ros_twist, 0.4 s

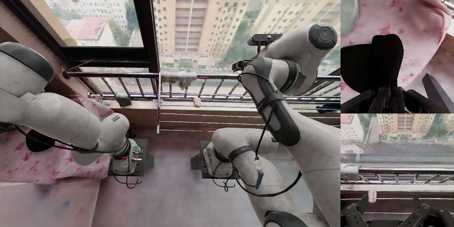R 351 -349 1254, 49 0 -87, 0 -100 0, 89. L 169 772 1014, -9 14 -99, 49 -86 -17, 9. Camera -119 2 1768, 40 2 -92, 3 -100 -1

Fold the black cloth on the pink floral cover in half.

right_twist: {linear: {x: 0.000, y: 0.000, z: 0.000}, angular: {x: 0.00, y: 0.00, z: 0.00}}
right_gripper: {position: 0.089}
left_twist: {linear: {x: -0.063, y: 0.072, z: 0.070}, angular: {x: -0.49, y: -0.42, z: 0.21}}
left_gripper: {position: 0.000}
